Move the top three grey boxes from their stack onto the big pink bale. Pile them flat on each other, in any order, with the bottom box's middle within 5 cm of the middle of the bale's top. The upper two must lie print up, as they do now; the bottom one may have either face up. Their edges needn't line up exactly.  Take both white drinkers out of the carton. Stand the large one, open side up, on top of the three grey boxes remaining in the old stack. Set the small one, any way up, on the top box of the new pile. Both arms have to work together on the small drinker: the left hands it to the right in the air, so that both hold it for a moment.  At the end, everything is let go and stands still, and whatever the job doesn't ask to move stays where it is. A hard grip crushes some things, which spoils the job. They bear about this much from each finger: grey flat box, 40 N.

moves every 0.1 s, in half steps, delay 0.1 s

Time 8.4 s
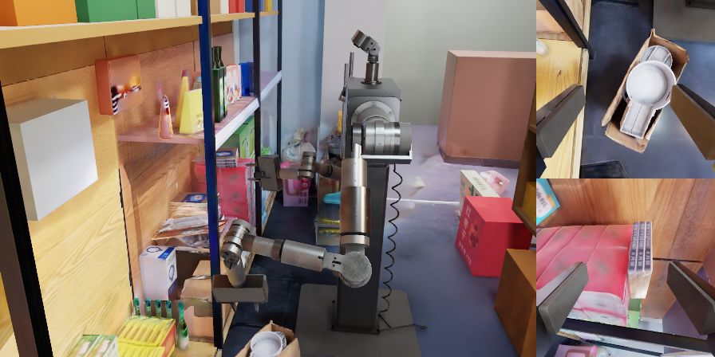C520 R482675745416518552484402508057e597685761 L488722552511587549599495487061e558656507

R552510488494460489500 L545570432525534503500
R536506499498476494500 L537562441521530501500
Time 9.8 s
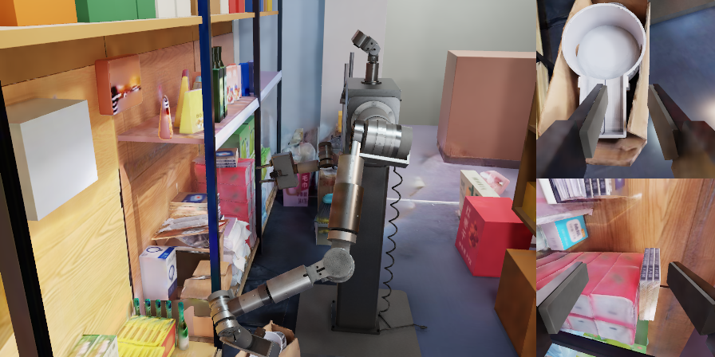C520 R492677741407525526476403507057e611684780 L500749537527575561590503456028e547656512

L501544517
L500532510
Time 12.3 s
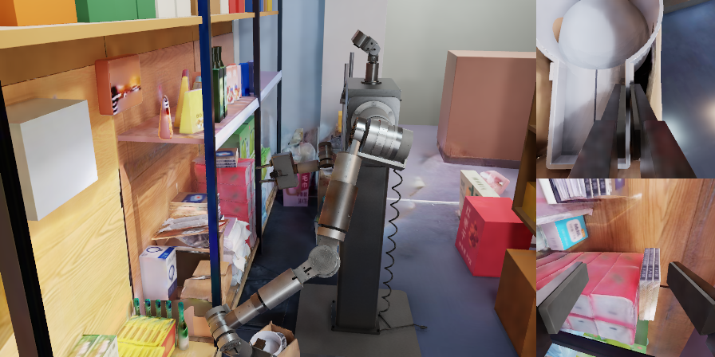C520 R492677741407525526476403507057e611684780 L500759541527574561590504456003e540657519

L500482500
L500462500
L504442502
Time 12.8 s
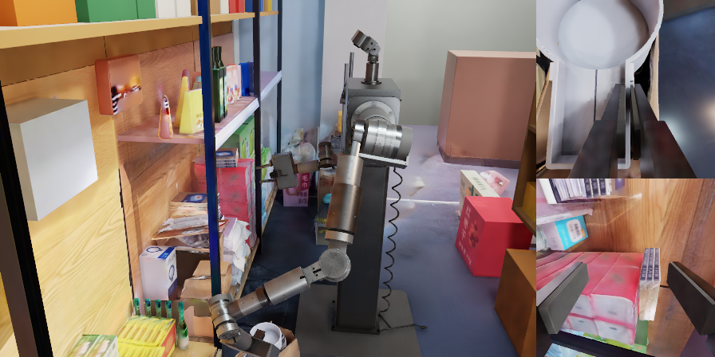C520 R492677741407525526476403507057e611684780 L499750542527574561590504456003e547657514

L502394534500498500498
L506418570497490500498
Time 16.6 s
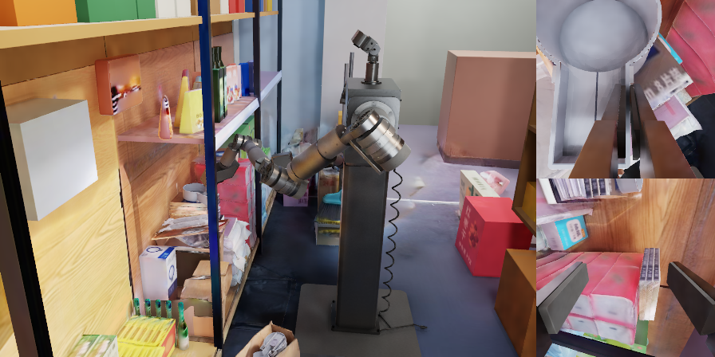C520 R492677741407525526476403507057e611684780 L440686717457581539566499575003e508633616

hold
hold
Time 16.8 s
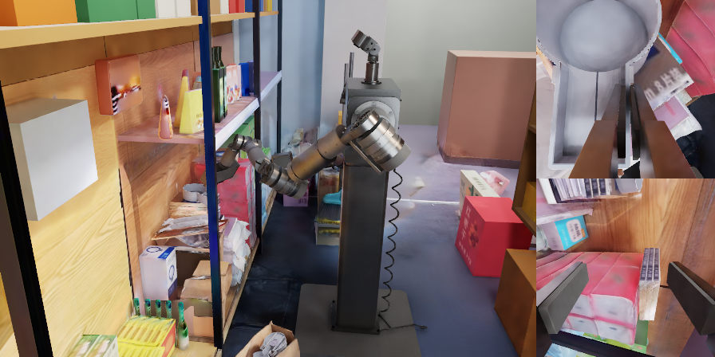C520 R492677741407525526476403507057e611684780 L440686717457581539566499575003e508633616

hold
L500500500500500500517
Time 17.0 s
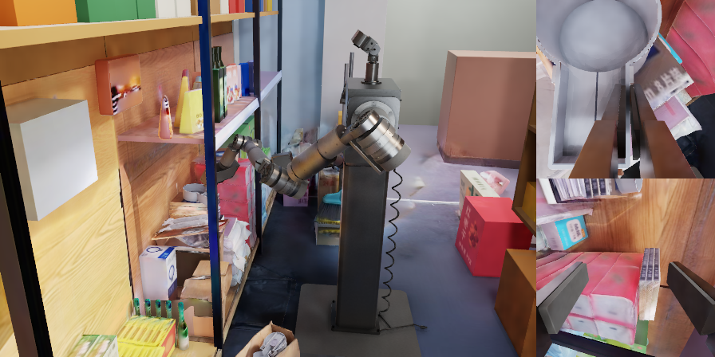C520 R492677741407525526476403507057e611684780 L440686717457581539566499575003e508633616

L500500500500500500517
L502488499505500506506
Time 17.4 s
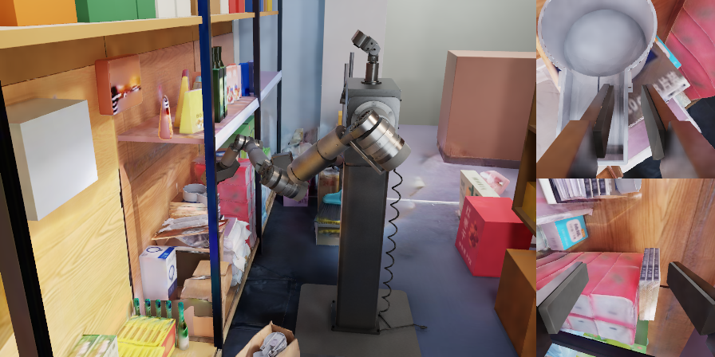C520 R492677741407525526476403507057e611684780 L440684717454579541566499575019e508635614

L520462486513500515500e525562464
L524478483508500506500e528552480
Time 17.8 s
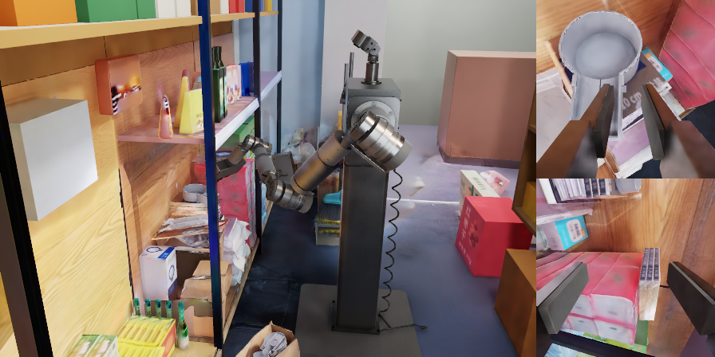C520 R492677741407525526476403507057e611684780 L445677715448572547566499575019e512645608

hold
hold
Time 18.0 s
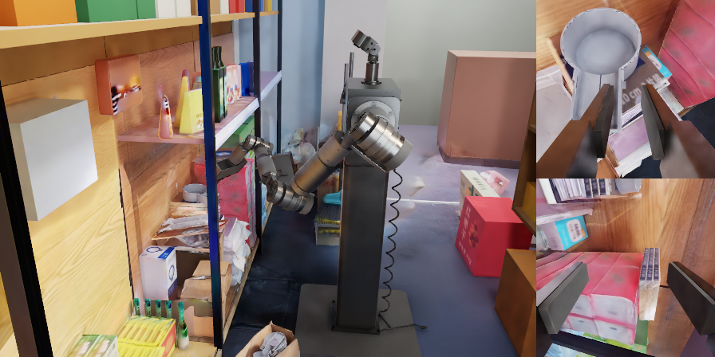C520 R492677741407525526476403507057e611684780 L445677715448572547566499575019e512646607

hold
L512498483
L523498465
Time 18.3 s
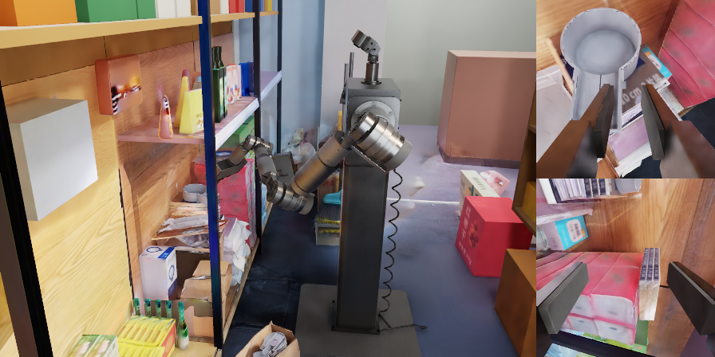C520 R492677741407525526476403507057e611684780 L446677714448572547566499575019e512646607

L545500438501502502500
L560500415501502504500e544576430
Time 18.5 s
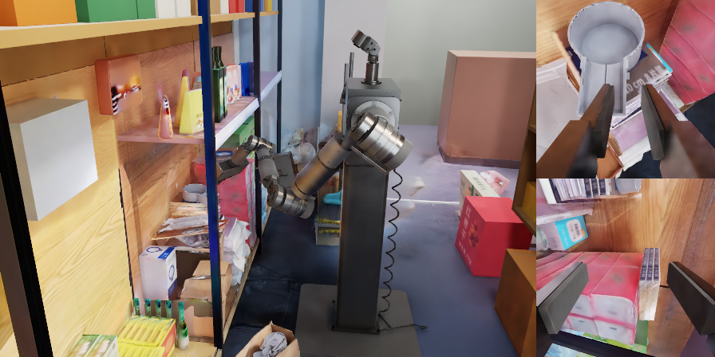C520 R492677741407525526476403507057e611684780 L449676709448571547566499575019e513650603

L572514402501504502500e562588424
L587526401503506497500
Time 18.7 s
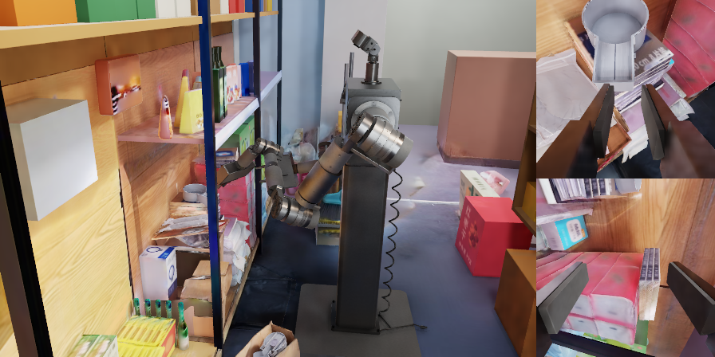C520 R492677741407525526476403507057e611684780 L456676700447570548567500574019e517657595

L588546405499510496500
L588564412496514493500e583570427
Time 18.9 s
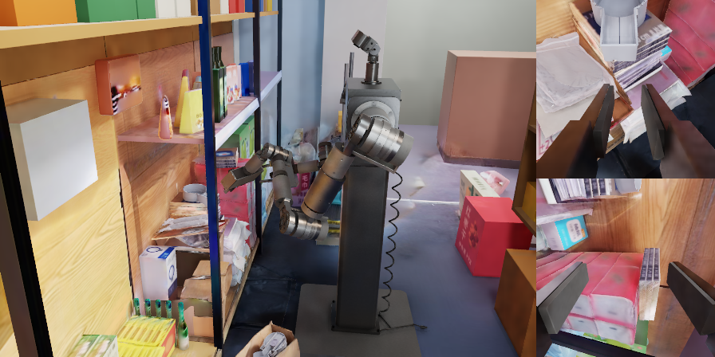C520 R492677741407525526476403507057e611684780 L465678690449570550569499572019e524665586

L585576420494514489500e597566441
L589590429495514484500
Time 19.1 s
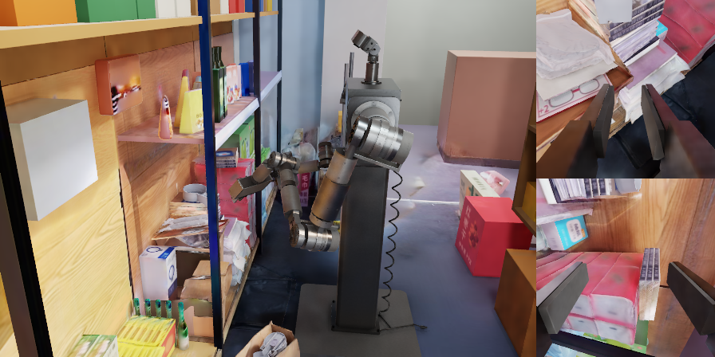C520 R492677741407525526476403507057e611684780 L474685681454572551574499568019e532672578

L577588421492518484500
L566588410487518485500e564526424
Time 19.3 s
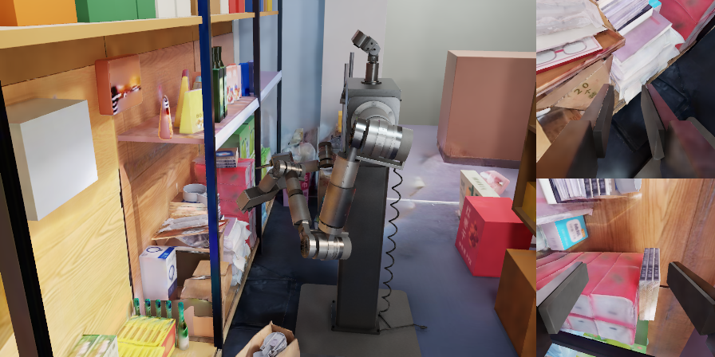C520 R492677741407525526476403507057e611684780 L483694673461576552578496563019e539676570

L550582400486518486500e558518426
L546580398488520482500
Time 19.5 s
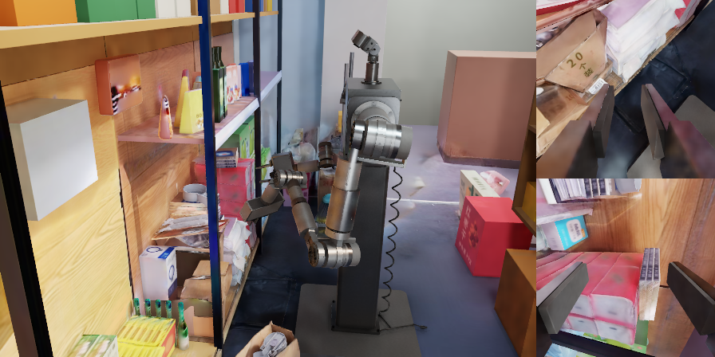C520 R492677741407525526476403507057e611684780 L489703664469580551582495557019e544678561

L527576385483522483500
L516572378480522482500e492472408
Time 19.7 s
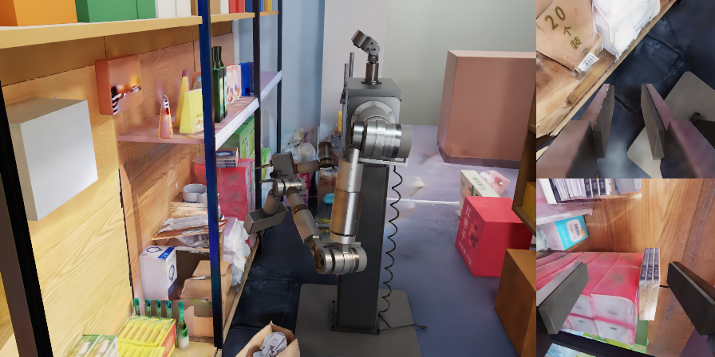C520 R492677741407525526476403507057e611684780 L495711653480585549586491550019e547677552

L508564374482520484500e490468412
L504558375485518484500
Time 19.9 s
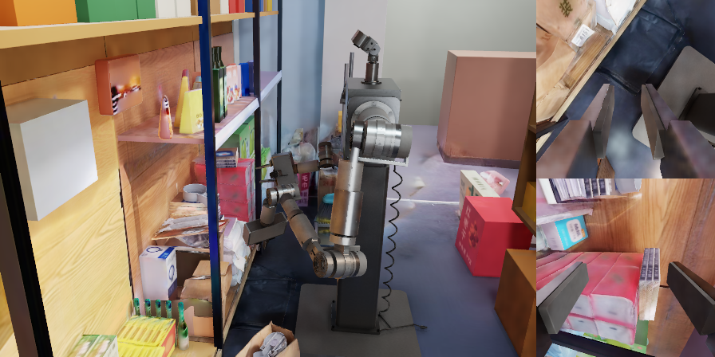C520 R492677741407525526476403507057e611684780 L497718641490588546590488542019e546674542

L502554369484518487500
L499548366485516489500
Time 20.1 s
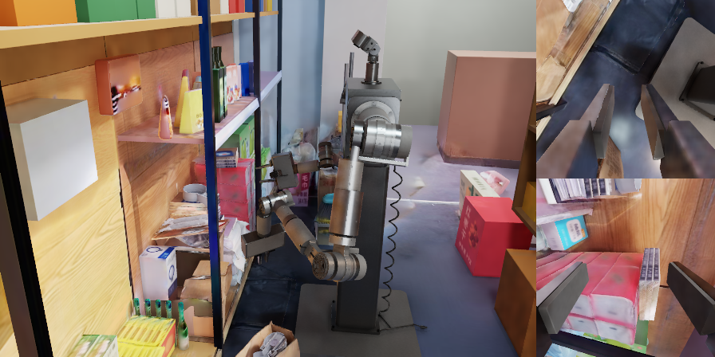C520 R492677741407525526476403507057e611684780 L498724628499591541592485535019e544670533

L499540364485516489500
L497534363487514490500
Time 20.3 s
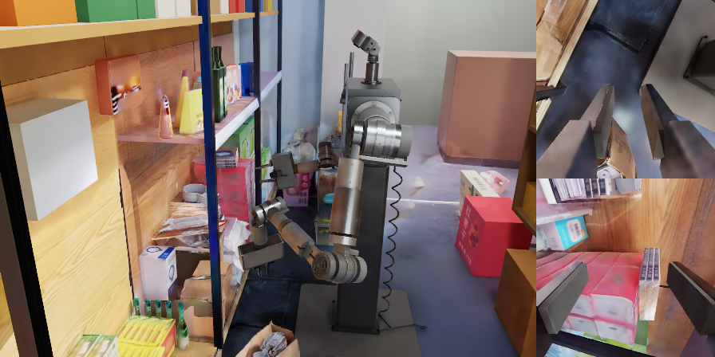C520 R492677741407525526476403507057e611684780 L499729615506593537594482529019e543665525

L494530363488514492500
L495528362489514493500
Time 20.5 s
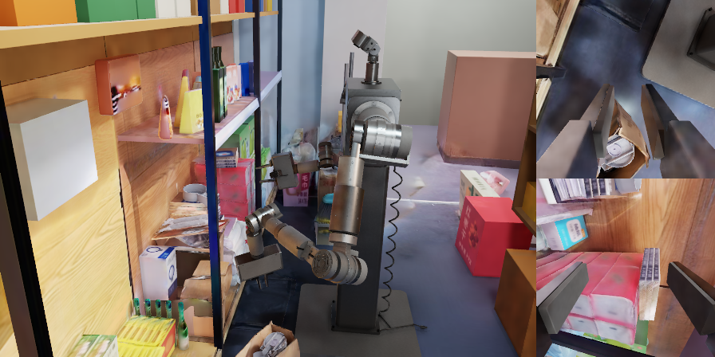C520 R492677741407525526476403507057e611684780 L499733601512594532595480524019e543659517

L495528362489512493500
L497528360488512492500
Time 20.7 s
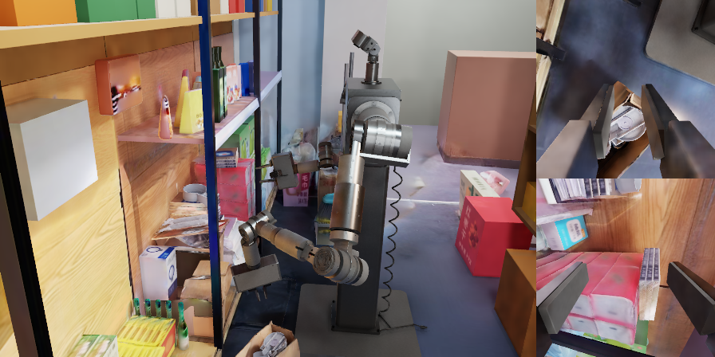C520 R492677741407525526476403507057e611684780 L498735587516595528596478519019e543654511

L499528364488512492500
L498526365489512493500
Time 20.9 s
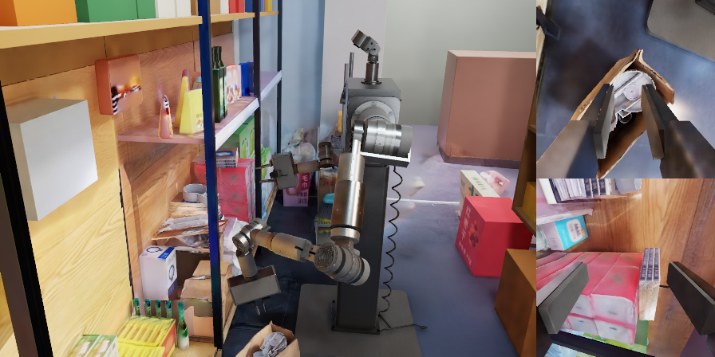C520 R492677741407525526476403507057e611684780 L498739572520595524596476514019e543649506

L503540399492510494500
L509556428493506495500
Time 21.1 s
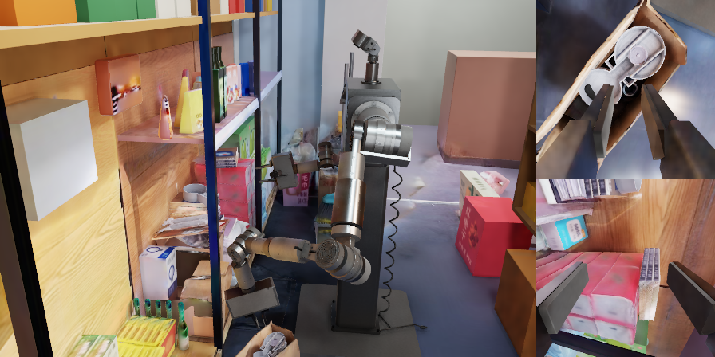C520 R492677741407525526476403507057e611684780 L498742559524595519596474511019e543645503

L512552470
L514542499
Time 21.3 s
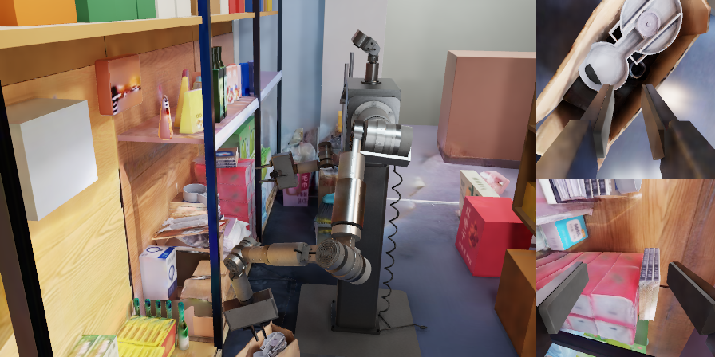C520 R492677741407525526476403507057e611684780 L498748553525595517596473510019e543646503

L509522508
L504506505
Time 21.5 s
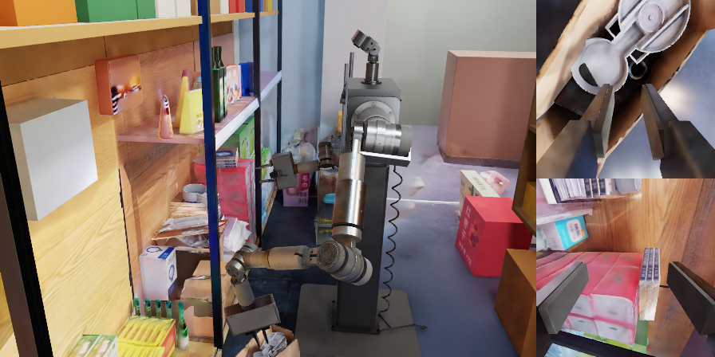C520 R492677741407525526476403507057e611684780 L500751553525595517596473510019e544647504

hold
hold
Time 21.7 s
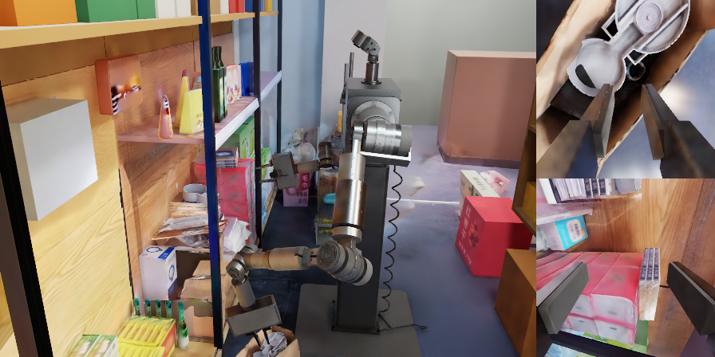C520 R492677741407525526476403507057e611684780 L500752553525595517596473509019e544648504

hold
L501518504500504500500
L504536507500506500500
L511556514499506498500
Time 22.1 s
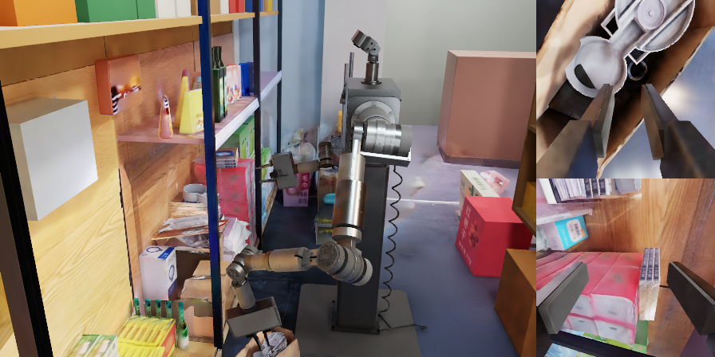C520 R492677741407525526476403507057e611684780 L501755553526595516596473508019e544649505

L517568514
L515556516
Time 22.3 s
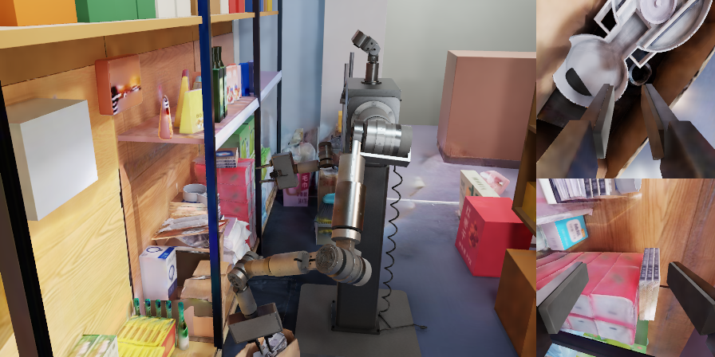C520 R492677741407525526476403507057e611684780 L502761554526595515596473506019e544652508

L513540510
L511528507
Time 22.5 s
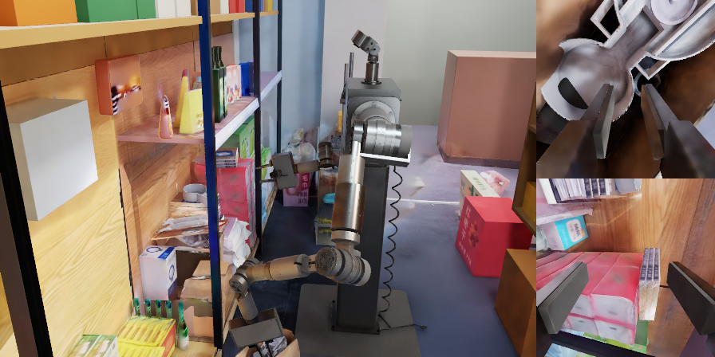C520 R492677741407525526476403507057e611684780 L502766556526595515596473506019e544655511

L508522506
L504512502
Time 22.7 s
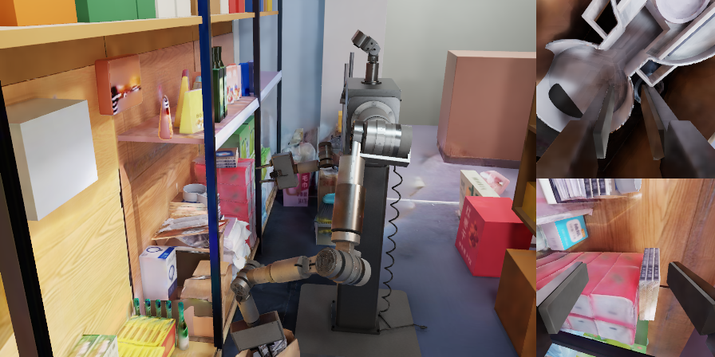C520 R492677741407525526476403507057e611684780 L503769556526595515596473506019e544656512

hold
hold
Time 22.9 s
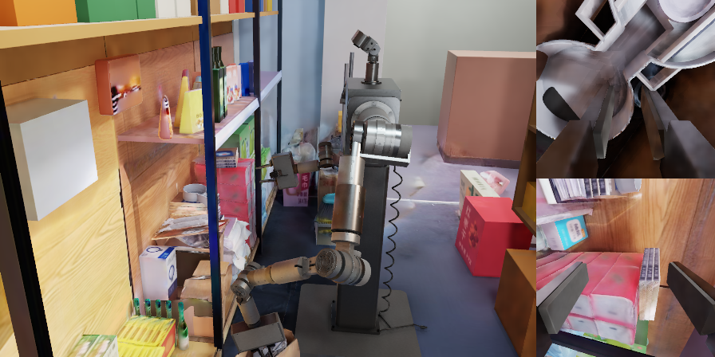C520 R492677741407525526476403507057e611684780 L504770557526595515596473506019e544657513

hold
L503500500500500500481
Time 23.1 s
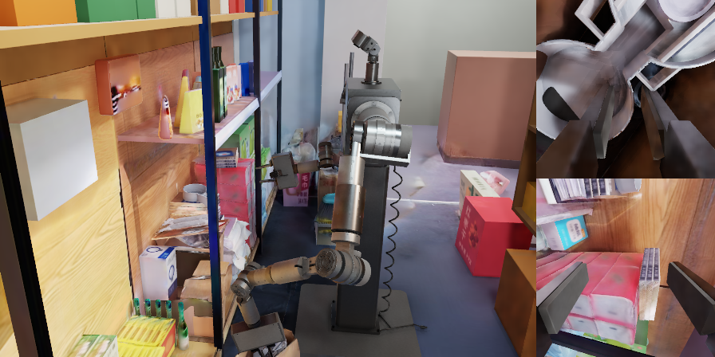C520 R492677741407525526476403507057e611684780 L504770557526595515596473506019e544657513

L506500501500500500481
L504500502
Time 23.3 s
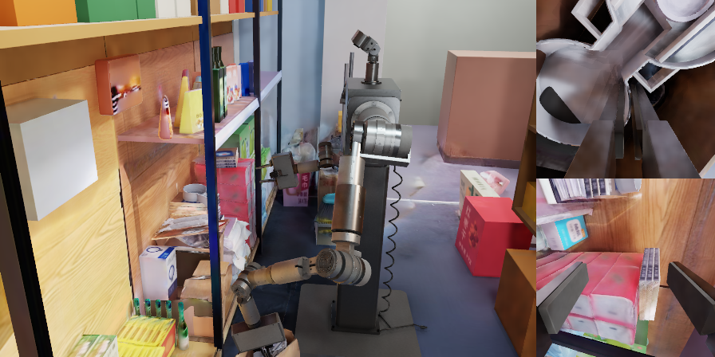C520 R492677741407525526476403507057e611684780 L504770557526595515596473506004e545657513

hold
hold
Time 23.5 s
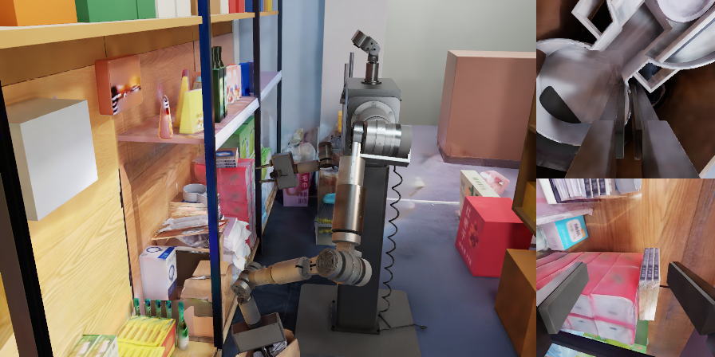C520 R492677741407525526476403507057e611684780 L504770557526595515596473506004e545657513

hold
L506482495
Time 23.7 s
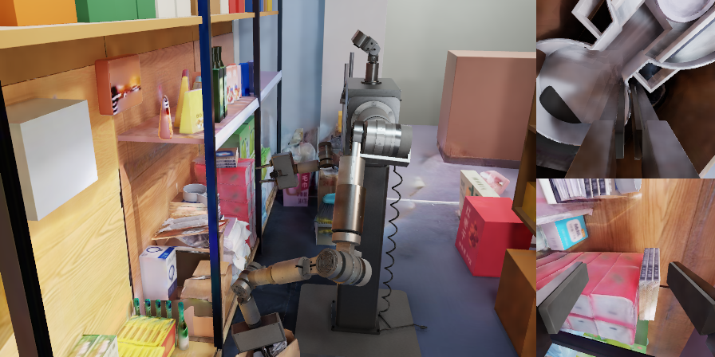C520 R492677741407525526476403507057e611684780 L504770557526595515596473506004e545657512

L511466491
L513444487
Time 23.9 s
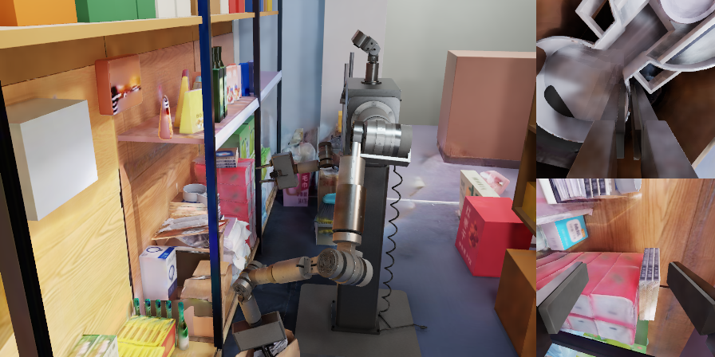C520 R492677741407525526476403507057e611684780 L505768557526595516596473506003e546655511

L513426487
R502500499e511502485 L508402501
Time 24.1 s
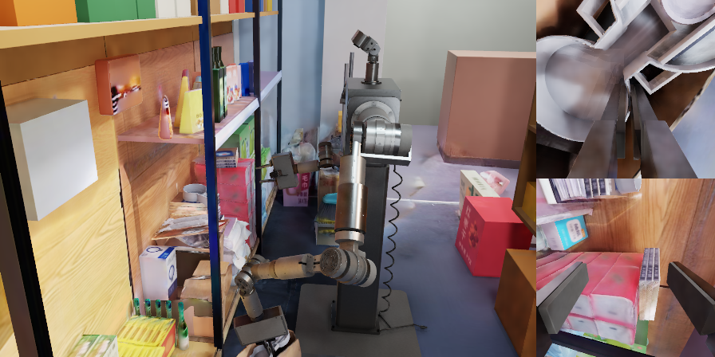C520 R492677741407525526476403507057e611684780 L506761556526595516596473505003e547652507

Re514502483 L507384518
R502504499 L495406561500498503498
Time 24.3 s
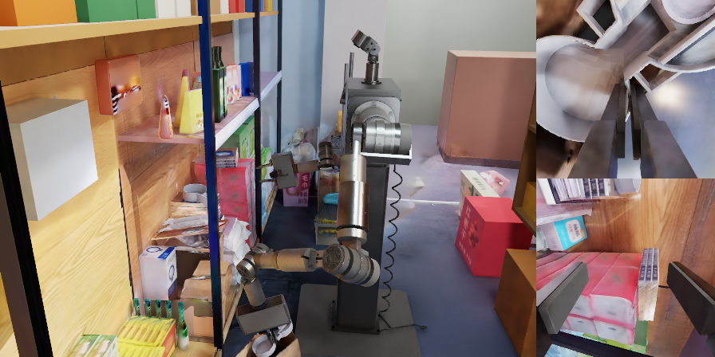C520 R492676741407525526476403507057e612684779 L508750557527595516596472506003e547648503

L486434599500494503498
L485452626503494503498
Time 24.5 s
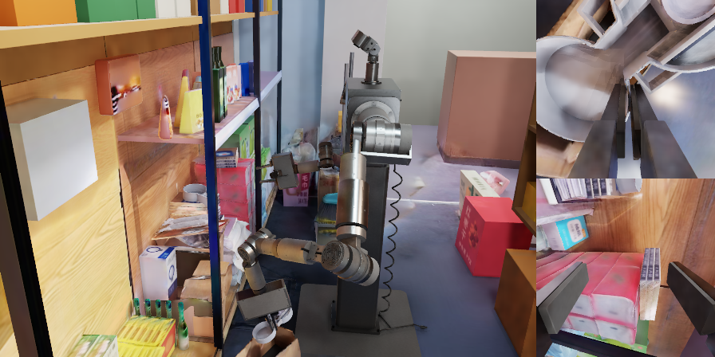C520 R492677741407525526476403508057e613684778 L508741563526595515596472509003e546647502

L482462633503494503498
L483466638503494503498
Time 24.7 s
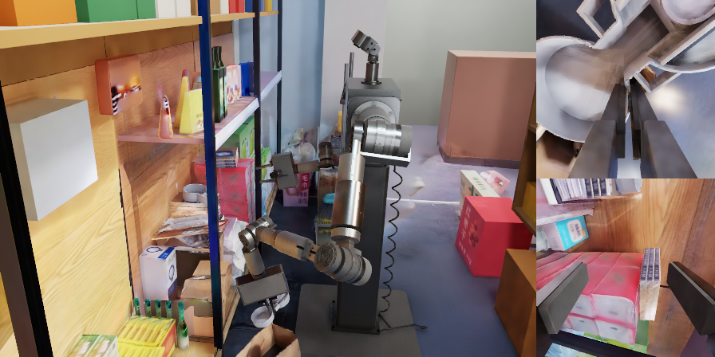C520 R492677741407525526476403508057e613684778 L507737577525595516596473512003e542651508

R502500499e513502484 L482464639503494503498
Re516502482 L483462638503496503498
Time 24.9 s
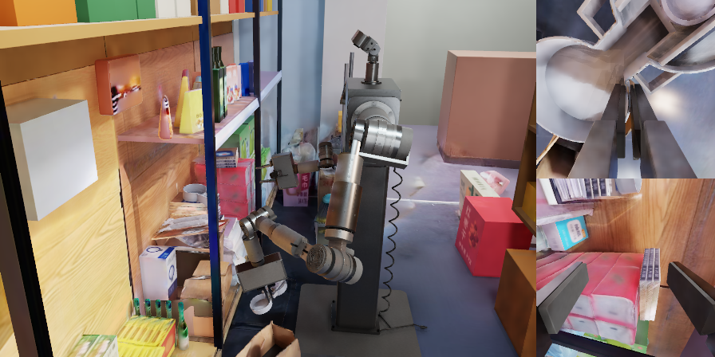C520 R492677741407525526476403507057e613684778 L505733590524596516595474515003e537656517

R503504500 L483462638503496503498
L486460638501494502498
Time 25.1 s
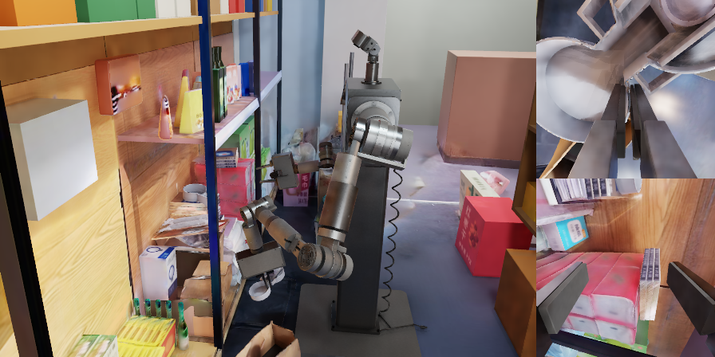C520 R492677741407525526476403508057e615684777 L504729604523596517595474517003e532660527

L486458638500492503498e468534625
R509506485502490499500 L487456635501492504498e476530628
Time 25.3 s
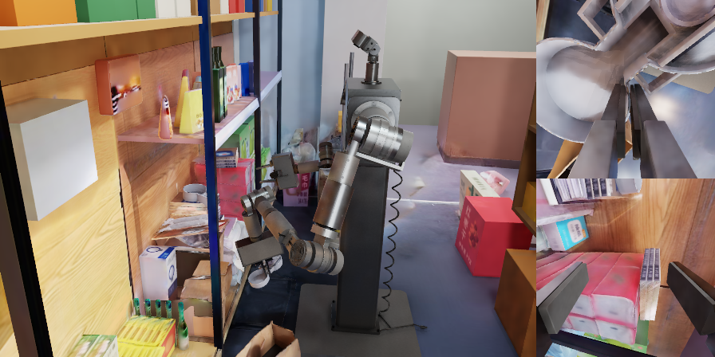C520 R492677741407525526476403508057e615684777 L502726618522596517595475520003e528663539

R518514472503480500500 L493452640504492502498
R538526451504464502500e547480570 L492448636503492503498
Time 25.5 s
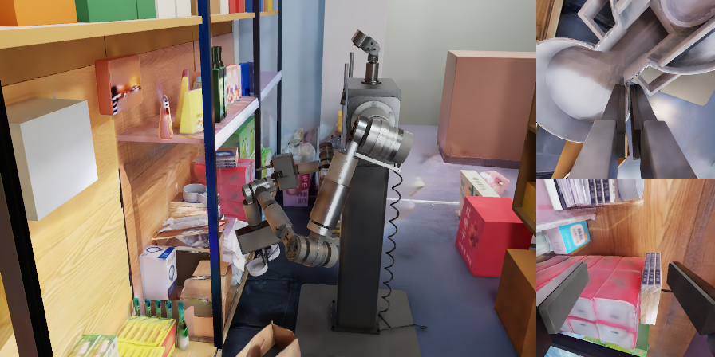C520 R493678739406525522475403506057e616684779 L501721631520596517594476524003e525665552

R555536432504450502500e555470595 L492446633501492504498
R567548424507442502500 L496444630500492503498e492496636
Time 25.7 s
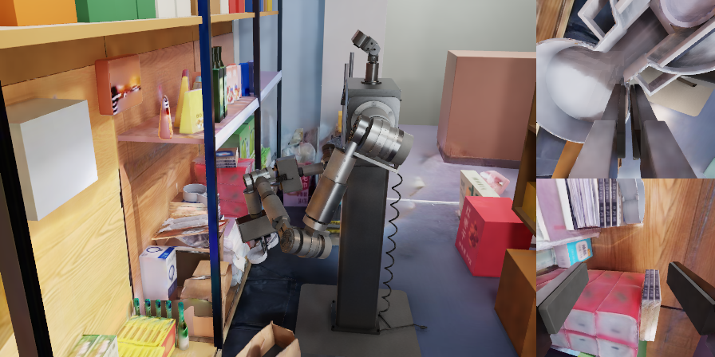C520 R497680731403524506476403501057e621681787 L501716645519597518593477527003e522665565

R572552418510436502500 L497440629501490502498e498488636
R566548426510442502500 L502442625504490502498
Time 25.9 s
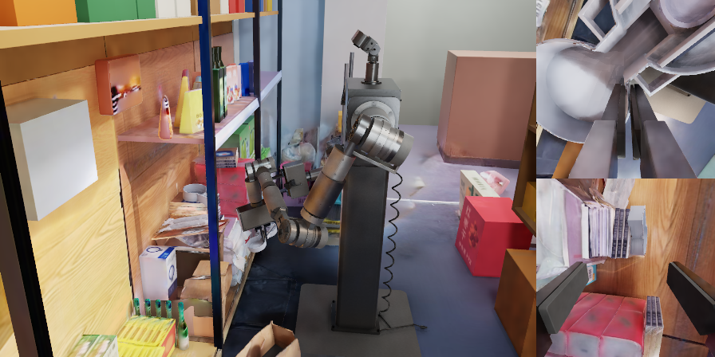C520 R505686721404523483478403494057e624677799 L500711657517597517593478531003e521664578

R556542436508448504500e493464573 L499446612503492503498
R539528453504462502500e494476543 L498460579
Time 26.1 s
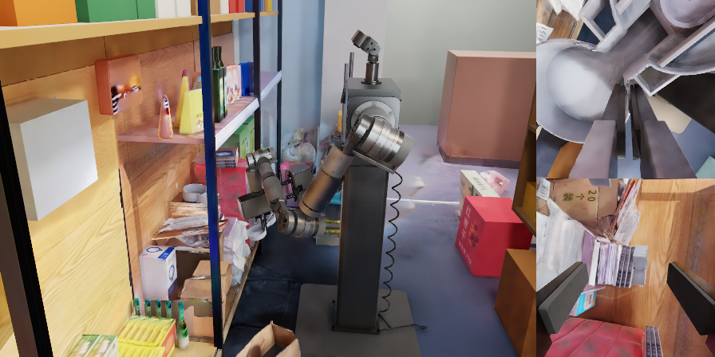C520 R513690712410522463481403487057e623673809 L500706670516597519591478535003e520661589

R525520474503478500500 L500472554501498502498
R510508487501488502500 L500486526
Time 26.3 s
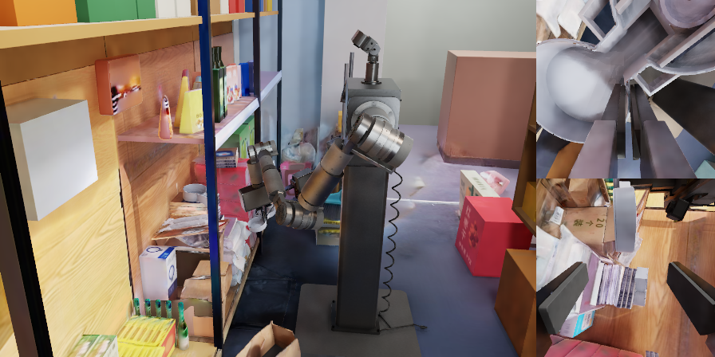C520 R516692707415523453483403484057e622671813 L500702677515597520591479536003e519659596

L499494508
hold
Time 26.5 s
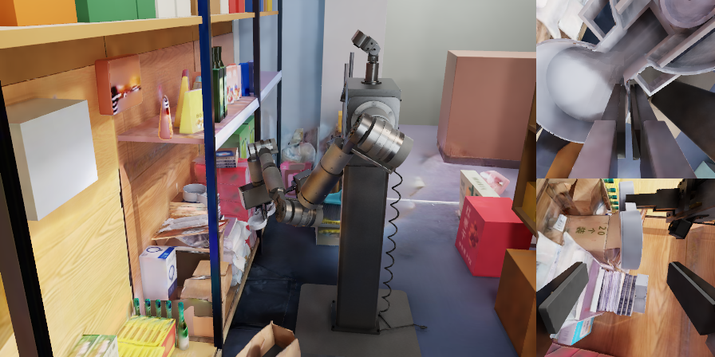C520 R517693706417523450484403483057e621670814 L500701679515597520591479536003e519658598

hold
hold
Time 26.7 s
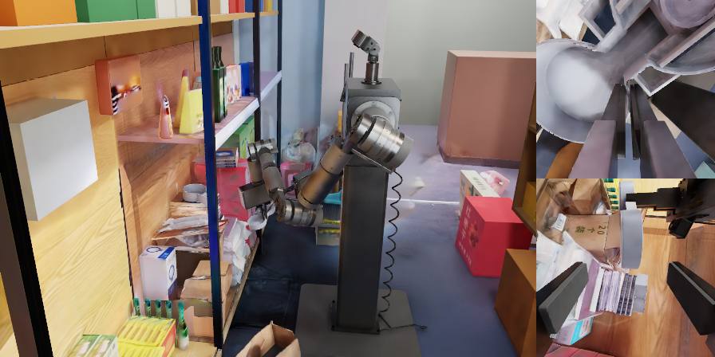C520 R517693706417522450484403483057e621670815 L500701679515597520591479536003e519658598

R487500485501498494494
R473500470502496490494
R450498461501496494491e439522473
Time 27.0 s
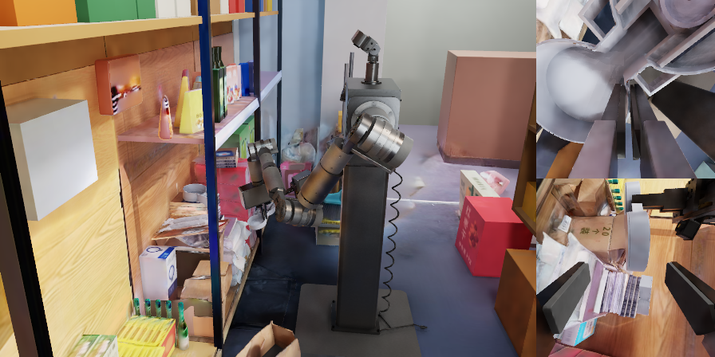C520 R516695705418526450480404482054e617671814 L500701679515597520591479536003e519658598

R438504455499498498492e448528455
R451506468
